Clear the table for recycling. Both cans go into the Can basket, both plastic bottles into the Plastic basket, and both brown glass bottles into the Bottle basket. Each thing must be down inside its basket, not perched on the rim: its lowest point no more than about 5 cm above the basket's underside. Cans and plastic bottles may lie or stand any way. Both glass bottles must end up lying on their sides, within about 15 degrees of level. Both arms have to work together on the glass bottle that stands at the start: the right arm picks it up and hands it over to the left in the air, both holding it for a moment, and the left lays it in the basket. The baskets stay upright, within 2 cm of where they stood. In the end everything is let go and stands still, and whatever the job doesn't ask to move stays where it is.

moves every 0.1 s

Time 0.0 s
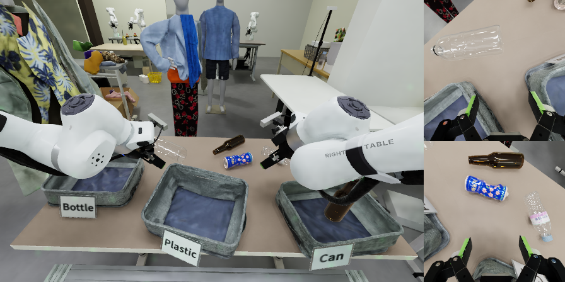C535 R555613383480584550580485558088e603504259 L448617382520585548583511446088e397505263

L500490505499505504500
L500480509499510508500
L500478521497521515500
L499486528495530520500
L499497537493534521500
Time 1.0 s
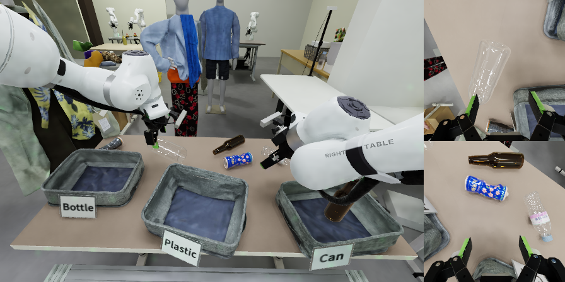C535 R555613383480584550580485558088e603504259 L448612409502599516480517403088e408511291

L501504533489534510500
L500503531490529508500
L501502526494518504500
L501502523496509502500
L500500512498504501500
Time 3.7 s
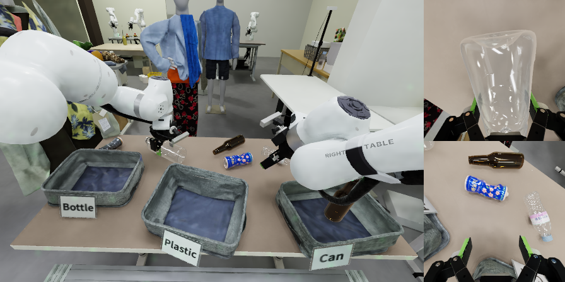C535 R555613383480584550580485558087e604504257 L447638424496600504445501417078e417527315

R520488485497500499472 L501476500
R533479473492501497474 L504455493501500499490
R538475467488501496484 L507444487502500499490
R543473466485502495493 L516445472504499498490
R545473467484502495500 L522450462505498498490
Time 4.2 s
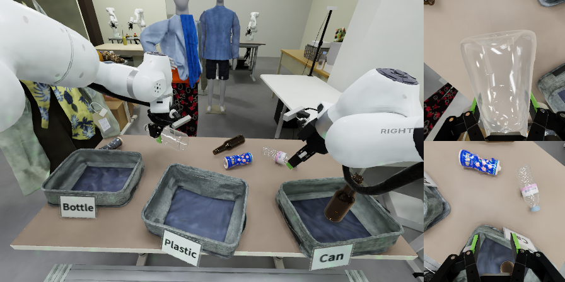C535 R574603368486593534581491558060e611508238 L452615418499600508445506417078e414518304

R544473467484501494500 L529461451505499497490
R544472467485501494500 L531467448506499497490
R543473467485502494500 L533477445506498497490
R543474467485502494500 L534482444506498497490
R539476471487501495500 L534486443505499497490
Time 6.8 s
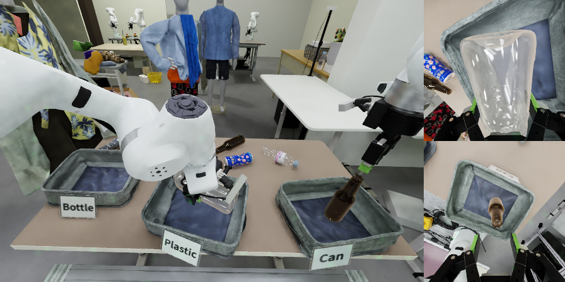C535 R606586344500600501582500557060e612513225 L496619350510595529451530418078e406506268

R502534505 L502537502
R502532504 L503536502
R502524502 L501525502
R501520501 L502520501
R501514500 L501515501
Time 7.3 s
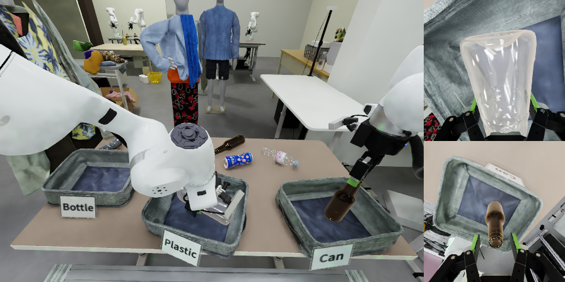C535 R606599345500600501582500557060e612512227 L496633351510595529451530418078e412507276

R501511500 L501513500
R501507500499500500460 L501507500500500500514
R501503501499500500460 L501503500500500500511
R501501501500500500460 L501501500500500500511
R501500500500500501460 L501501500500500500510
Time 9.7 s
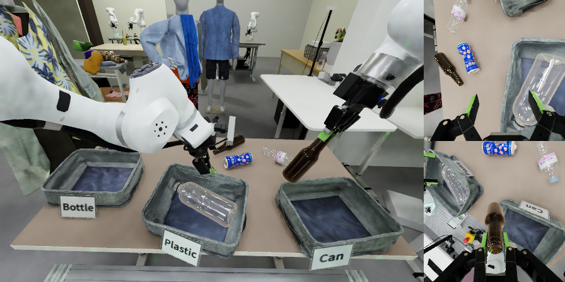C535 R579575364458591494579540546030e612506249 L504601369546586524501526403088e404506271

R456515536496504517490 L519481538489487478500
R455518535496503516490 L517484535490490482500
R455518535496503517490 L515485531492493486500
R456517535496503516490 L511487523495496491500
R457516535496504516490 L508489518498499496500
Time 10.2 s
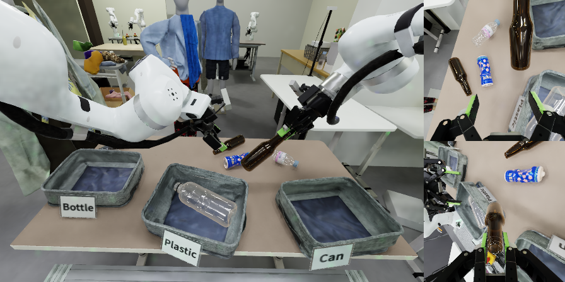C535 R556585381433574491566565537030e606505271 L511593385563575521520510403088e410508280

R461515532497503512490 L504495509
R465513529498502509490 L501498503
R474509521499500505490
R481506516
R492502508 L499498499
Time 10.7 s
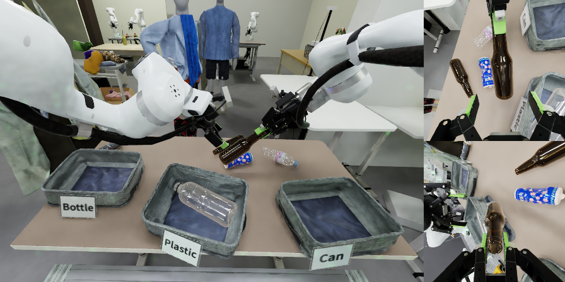C535 R542591392425565490559573534030e600508286 L512593386563575520520509403088e411508281

R497499504
hold
hold
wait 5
L510511503
L519522506
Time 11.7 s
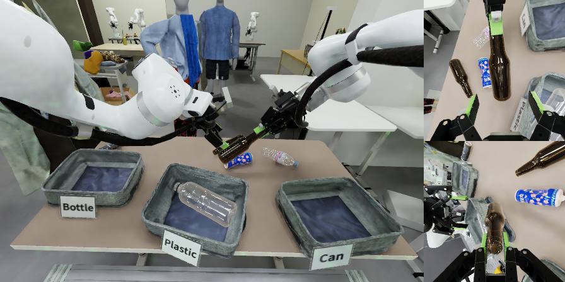C535 R541591392425565490559573534030e599508286 L513595386563575520520509402088e412509282

L527530510500499500500
L528528511
L521519508
L516516506
L511511505
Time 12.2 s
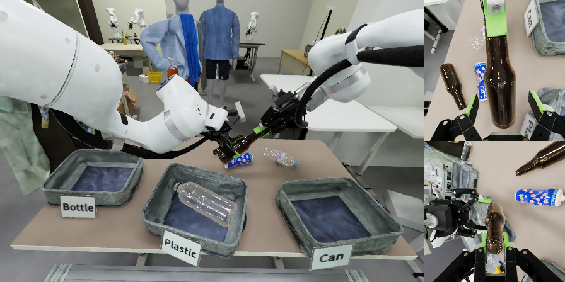C535 R541591392425565490559573534030e599508286 L524607390563575521521509403088e422514290

L510509504
L506505503500500499460
L503502501500500499460
L501500501500500500460
L501500501500500500460
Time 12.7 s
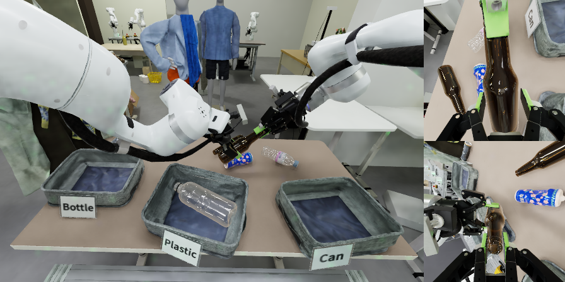C535 R541591392425565490559573534030e599508286 L526609390563575521521509403061e424515292

L501500500500500500460
L502501500500500500460
L502501500500500500460
L502501500500500500460
L501500500500500500460
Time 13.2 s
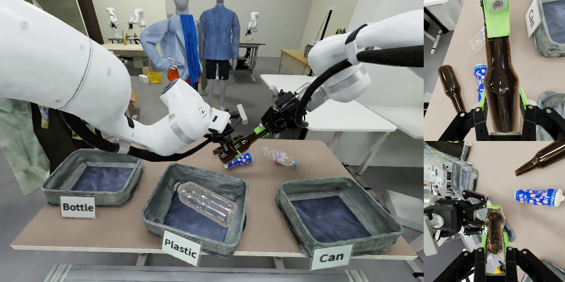C535 R542591392425565490559573534030e599508286 L526609391563575521521509403055e424515292

hold
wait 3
R499500500500501500521
R500500500500501500521
R500500500500500500521
R502501499500500499514
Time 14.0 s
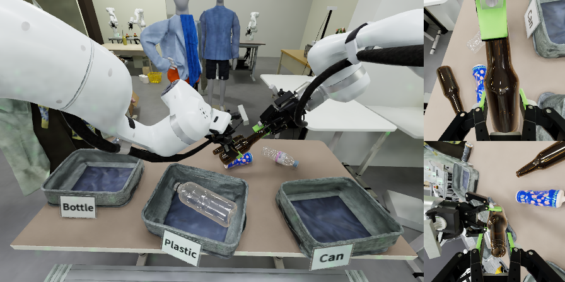C535 R541590392425565491559573534048e599508286 L526609390563575520521509403055e424515292

R513493500500500499506 L498499502
R522484502
R524487509492507495500
R519499515484514489500
R502518519479521482529 L496488499
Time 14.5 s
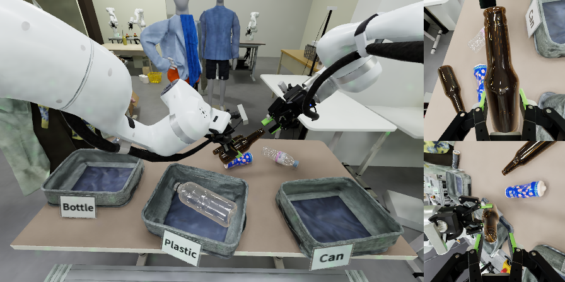C535 R550588397431572491571570512052e600508287 L526608391563575521521509403055e423515291

R492526518477526480529 L492475499499500501490
R486528515479529479527 L472468498498499503490
R488527514480530480518 L454471498497499505490
R489526514483532480509 L436485497496498507490
R488527514484533480500 L431493496494497509490
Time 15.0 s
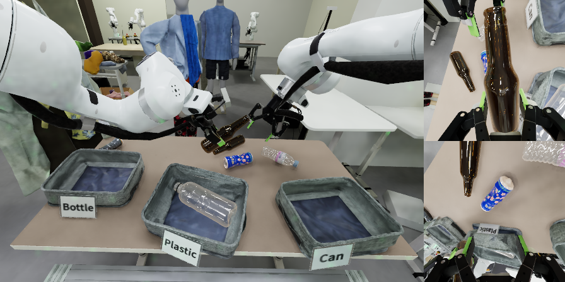C535 R543602404456589492577534446080e592512295 L505596390557580519523506403055e411509283

R487527514487534480500 L430504496494497510490
R488527514488534480500 L432507496495497510490
R490524513491530482500 L432510496495497510490
R491522512494526485500 L431512496495497510490
R493518511497517491500 L432513497495497509490
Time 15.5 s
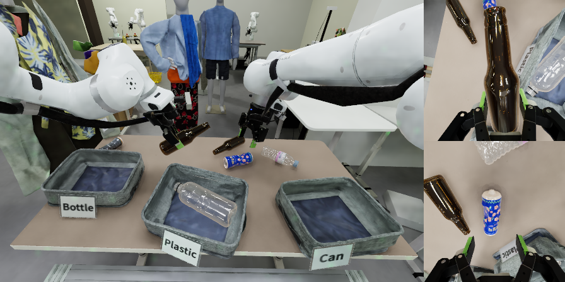C535 R536614409481598493542502409079e582518302 L469601389540591513528501404055e400506276

R494517510499509495500 L432514497496497509490
R498509506499504498500 L432514496496497510490
R500503503 L433513496495496510490
R501498500 L433512496495496510490
L433513497496497510490
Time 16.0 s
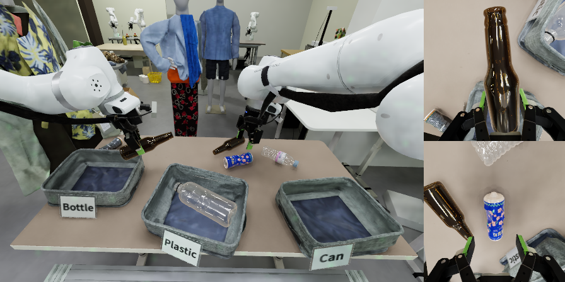C535 R535618412483598493536500407079e579521305 L432608387523597507535499406055e395506273

L433513497496497510490
L433514497496497510490
L432514498497497510490
L433514498497497509490
L440513498498498506490
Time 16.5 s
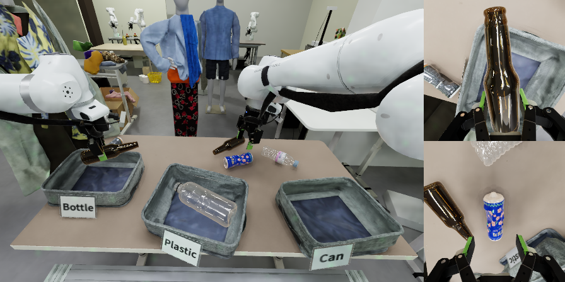C535 R535618411483598493536500407079e579521305 L396615386505600502541499409055e393506274

L447511499498499504490
L462508501
L473506501
L489502501
L497501501
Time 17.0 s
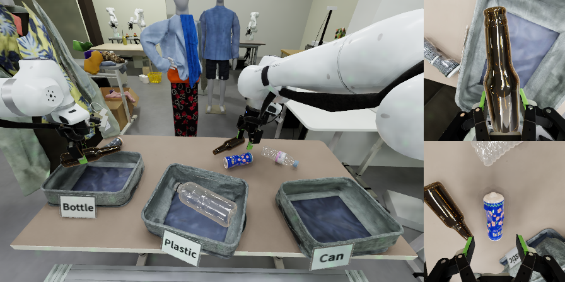C535 R535618411483598493536500407079e579521305 L381618385503600500542499409055e392506276

L502500501
L502500501
hold
hold
R499511500 L500514501
R497522499 L499527500
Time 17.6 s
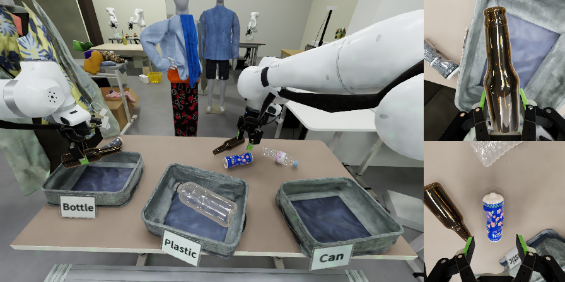C535 R535620411484598493536499407079e579521305 L381621385503600500542499409055e392507277

R494535499 L498537500
R492538500501500500500 L499535501
R494531500 L500525501
R495525499 L500521500
R496517499 L500514500
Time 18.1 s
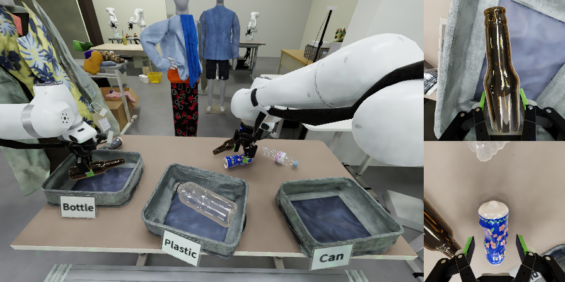C535 R533636410485599493536499407079e575525309 L381636385503600500542499409055e394508285

R496515499 L500512500
R497512500 L500506501500500500514
R497510500 L500503500500500500512
R498505500500500501460 L500500500500500500512
R498502500500500501460 L500500499500500500505
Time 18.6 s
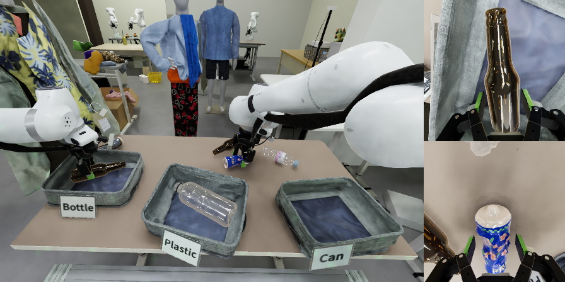C535 R532641410485599493536499407072e574527310 L381638386503600501542499409067e395509287

R499500501501500501460
R499500501501500501460
R499500500500500501460
R499500499500500501460
R500500499500500500460
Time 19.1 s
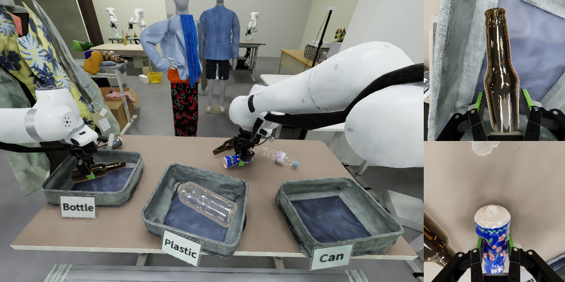C535 R532641410484599494536500407044e574527310 L381638385503600500542499409066e395509287

R500500500500500500460
R500500500500500500460
hold
R501487500 L499487500
R501474499 L499474500
R512457490500498500490 L507456502
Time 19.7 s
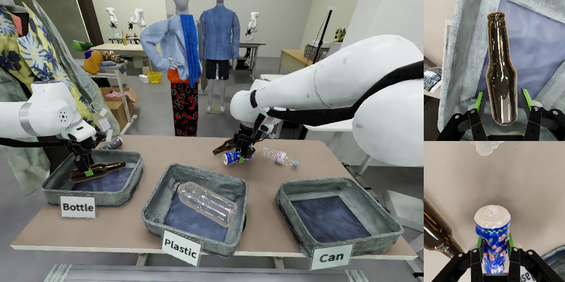C535 R532634410484598494537501407044e577524307 L381631386503600501542500409066e394508284

R524452481500496499490 L515449505
R540458467500493499490 L540463514501499498518
R547466459500491499490 L557480520503497497518
R552477455500490500490 L567498523504496495514
R554481455500490500490 L565501525505496495505
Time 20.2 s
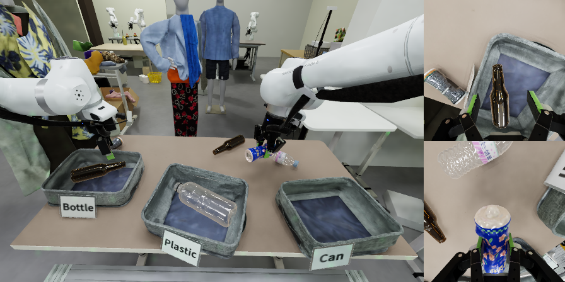C535 R554615392485599492550501414044e592510288 L406618394508599507545502411084e396507280

R555485454500490500490 L562501525505496494500
R555487454500490500490 L564502524505496494500
R554490454500490500490 L565503524504496494500
R555492454500490500490 L564502525504496494500
R555494454500490500490 L565502525504497494500
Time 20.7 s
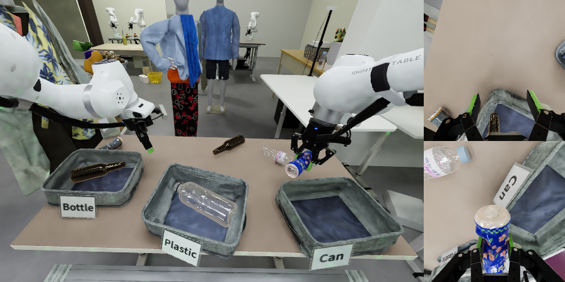C535 R582609369487599489566501425043e611505265 L439618406517597516552505415084e405510289

R556496453500490500490 L565502525505497494500
R556500454500491500490 L564502525504496494500
R555504454500491500490 L564502525504496494500
R547513460500494500490 L564502525504496494500
R540520466500497500490 L564502525504496494500
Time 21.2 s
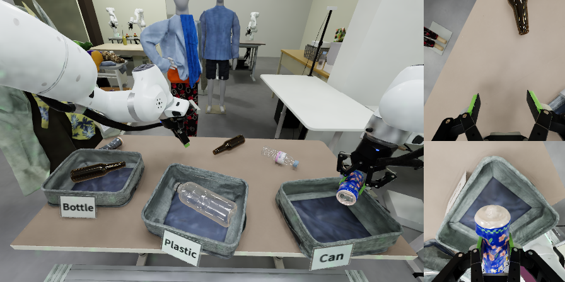C535 R610612346488599488576501435043e622508242 L473619418526593526558506419084e416517300

R523524481 L565502525504496493500
R511523492 L565502526504497493500
R502513500 L565503525504497494500
R502505501 L565503525503497494500
R502498501 L558501523503498496500
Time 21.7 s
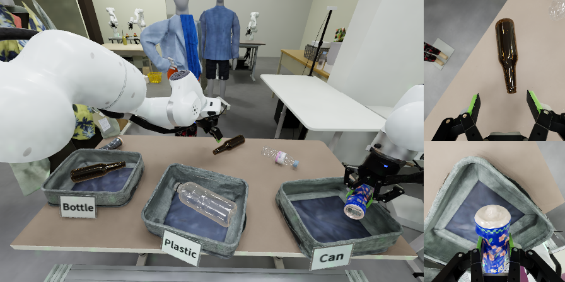C535 R614619342489599488576501435043e622509239 L507620430535587534563505423084e429529310

L550502521
L535501515500499500500
L527500511
L511501506
L503501502
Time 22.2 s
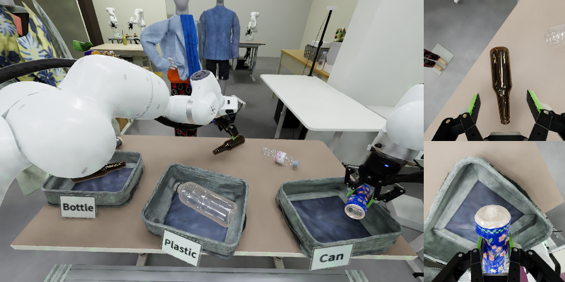C535 R614619342488599488576501435043e622509239 L521620435536587535564504423084e437539316

hold
hold
L501501499
L501502499
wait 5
R500514500 L503510504
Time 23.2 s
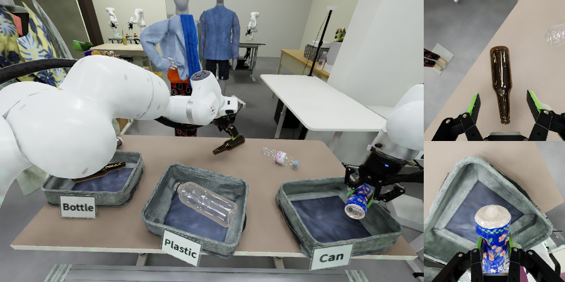C535 R614619342488599488576501435043e622509240 L521621435535587535564505423084e437540316

R499528500 L507519507
R500538501 L511530511
R500536502 L513532512
R500527502 L511527511500501499500
R499522501 L510520510
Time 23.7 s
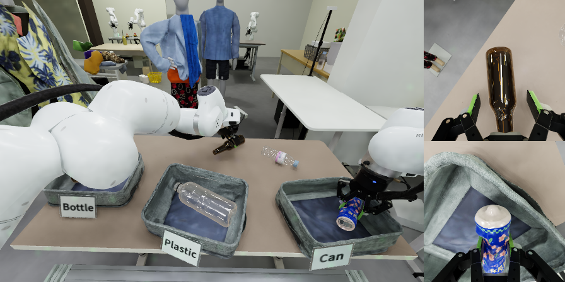C535 R614634342489599487576500435043e620507249 L526635440535587535564505423084e441551322

R499516501 L507513508
R500513501 L507512506
R500508501500499500516 L505510504
R500504501500499500516 L504508504
R500501501500500500516 L502503502500500499460
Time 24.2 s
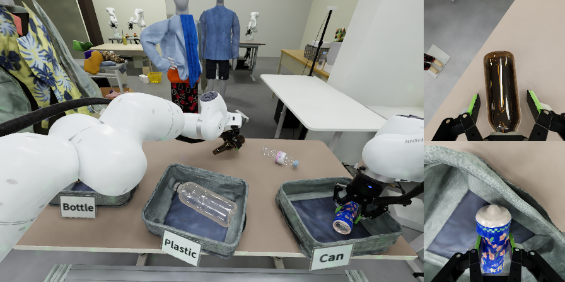C535 R614638342489599487577500436052e619506253 L528641442536587535563505423082e443558324

R501501501500501501511 L501501502500500499460
L500500501500500500460
L500500500500500500460
L500500500500500500460
L500500500500500500460
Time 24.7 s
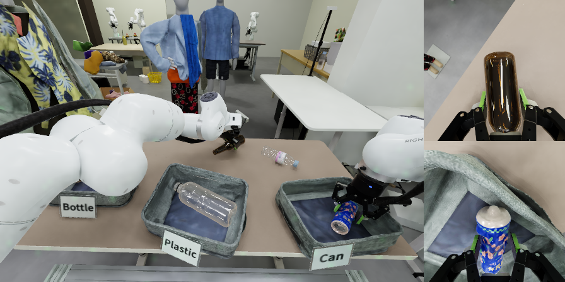C535 R614639342488598487576501436059e619506253 L528641443536587535563505423055e443559324

L500500500500500500460
L500500500500500500460
hold
R501487502 L499487500
R503474503 L498475499
R501457511501497500500 L481464489499501500490
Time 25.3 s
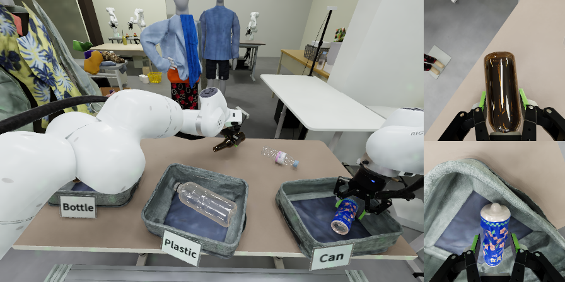C535 R615632344488599488577502436059e619506251 L528634442536587535563505423055e441554323

R499451517501493500500 L464464479499502500490
R490462531503482501516 L446474469499505500490
R484476540505473502516 L441482465499507500490
R480489546506470502514 L438491463499507500490
R481491545506469502505 L438491465499507499490
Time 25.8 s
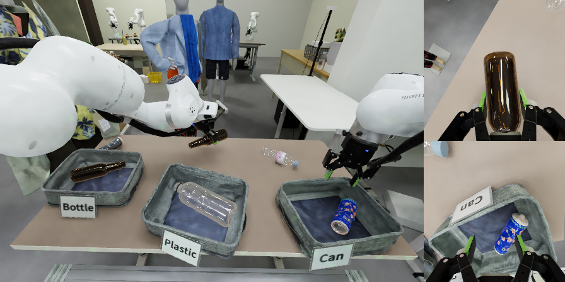C535 R608617363490599492596507474075e618506257 L500624428538588529555503417055e424528312

R481490545506469503500 L439491463499507499490
R482492545506469502500 L439491464499507499490
R481494546507469501500 L439491464499507499490
R480495546507469501500 L440491464499507499490
R480495545506469500500 L440491465499507499490
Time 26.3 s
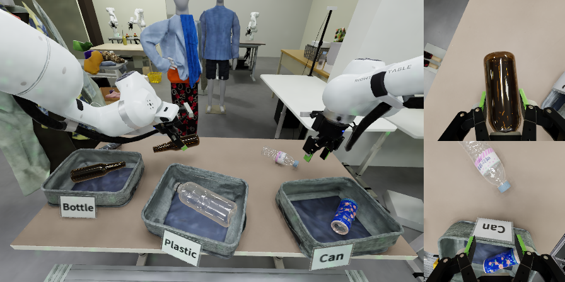C535 R597613386491600500593509535075e608506275 L467619410542588522544502410055e408513295

R482496546506469500500 L440491464499508499490
R479498546506469499500 L439491464499508498490
R480500546506469499500 L439490465500507498490
R482502542504476499500 L440490464500507498490
R482505540503484499500 L441491464499507498490
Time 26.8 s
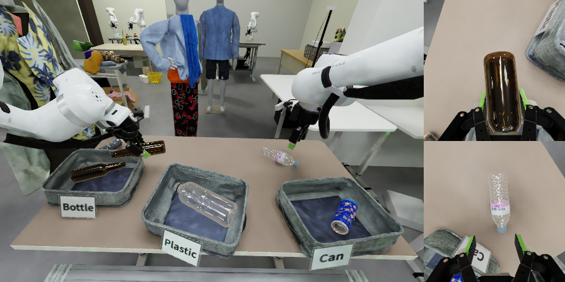C535 R586614409492600505564501577075e594510291 L435615392546587516532500405055e399506276

R488510528501492499500 L440492465499507498490
R492512518 L439493466500506499490
R498506506 L447499469500504499490
R501499502 L454504472
R501496499 L472512483
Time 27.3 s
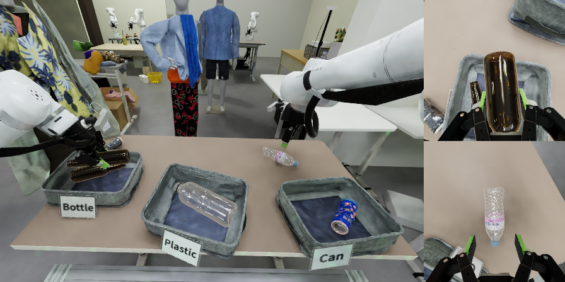C535 R583618416492600505560501580075e589515299 L407615376548587511525499403055e394505264

R501498499 L485515490
R501499498 L497509497
R501498499 L499503501
L501497502
L502498501
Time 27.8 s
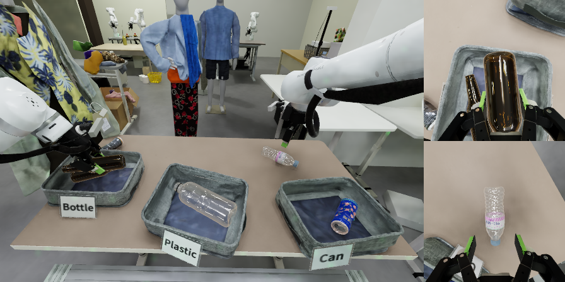C535 R583617416492600505560501580075e589514298 L405619375548587511524499403055e394505264

L501499500
hold
hold
hold
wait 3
R499512501 L501513500500501500490
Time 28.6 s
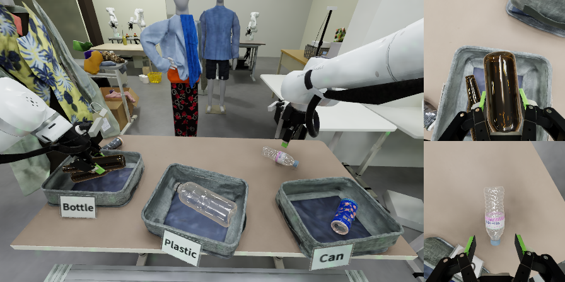C535 R583618416492600505560501580075e589515299 L405619375549587511524499403055e394505265

R498523502500500501500 L501526500
R496535504500501502500 L500537501
R496538504 L499536502
R496532503 L499527501
R496526502500500501500 L499521501
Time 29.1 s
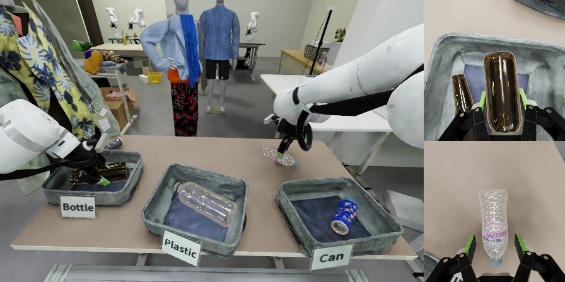C535 R582634417491600504561502579075e585519305 L405634375549587511524499403055e394506275

R497518502 L500515501
R498515502 L500512501
R498512502 L500508500500500500514
R497510501 L500504500500500500512
R499506501500500501460 L499501501500500500512
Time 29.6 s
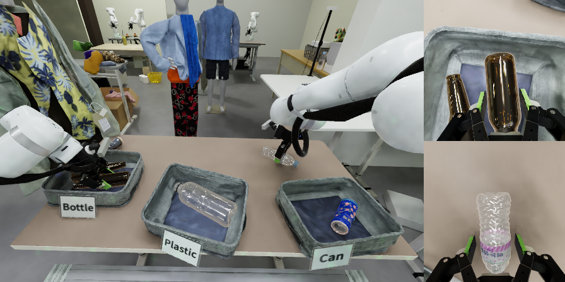C535 R581641417491600504561503579074e583522308 L405638375549586511524499403065e394507278

R499503501500500501460 L499502500500500500506
R500501501500500501460 L500502500
R499500501500500500460 L500502499
R499500501500500500460
R499501501501500500460
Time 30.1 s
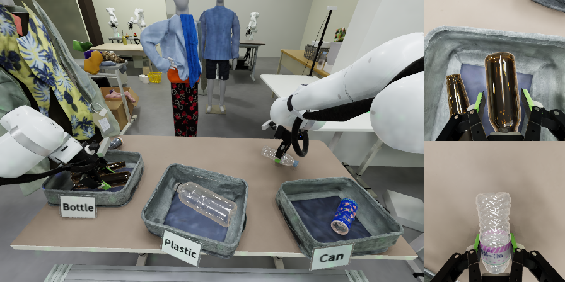C535 R581641417491599504561503579052e583522308 L405638375549586511524499403068e394507278

R499501500500500500460
R500501500500500500460
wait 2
R499489499 L494490499
R499478499 L488480498
R491460493500499500490 L479463499499498501500
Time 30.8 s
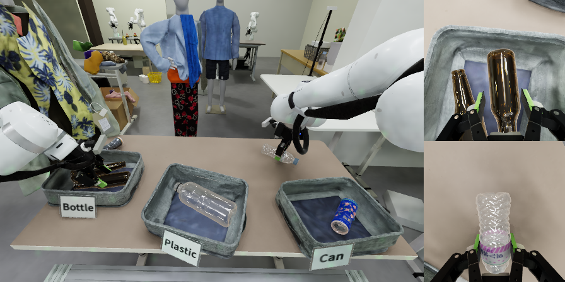C535 R580636417490599504561503579052e585520306 L401633375549587512524499403068e393506276

R485451486500498499490 L475456501498496501500
R471453473499496498490 L474462517495488504509
R463460466498495497490 L475473531493480506509
R457469461497495496490 L480484543493477508506
R456472461498495496490 L481487545493477508500
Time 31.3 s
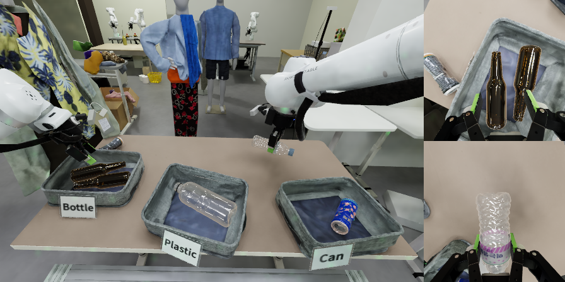C535 R562615402494600500554503584052e589511291 L389618388536592517553495415077e393506274

R455477459498495496490 L480489546494477507500
R455479459498495497490 L481489548495476506500
R454482459497495497490 L483493548497476506500
R453483460497494497490 L483496547498477506500
R453484459497494497490 L486500543499481505500
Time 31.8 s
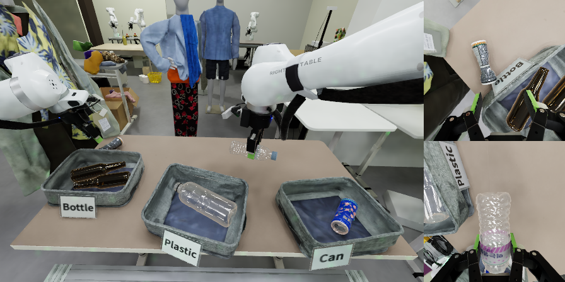C535 R536606380500600494545505589052e591508282 L379614413518596523584497446077e393510289

R452484460497495497490 L488504539499486503500
R453485460497495497490 L493509527500493502500
R453485460498494497490 L497513518
R452487460497494497490 L500508506
R451489460497495497490 L501501503
